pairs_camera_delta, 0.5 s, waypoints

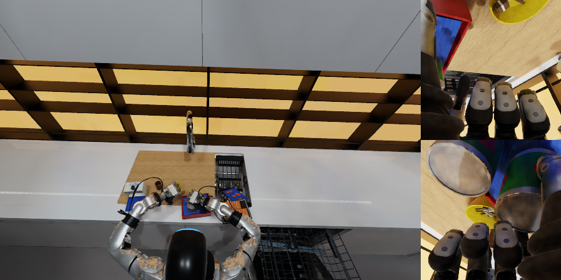R -92 341 882, -17 64 75, 84 49 -22, 53, tips -10 -63 143, -10 -130 145, 3 -82 91, 19 -84 92, 32 -91 84. L -179 302 886, 10 62 78, 71 -59 38, 65, tips -10 62 141, -9 144 141, 6 89 85, 19 95 85, 32 100 78. Camera 963, 3 -70 -71

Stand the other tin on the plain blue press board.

R: position x=-1 y=+6 z=+8 rotation rx=-0.1 ry=+0.0 rz=+0.8 grip=-15 index index_x=+0 index_y=-1 index_z=+0 little little_x=+0 little_y=+0 little_z=+0 | L: position x=-62 y=-10 z=+10 rotation rx=+1.1 ry=-9.5 rz=-9.6 grip=+3 thumb thumb_x=+0 thumb_y=+1 thumb_z=+0 index index_x=+0 index_y=-1 index_z=+0 ring ring_x=+0 ring_y=+0 ring_z=+0
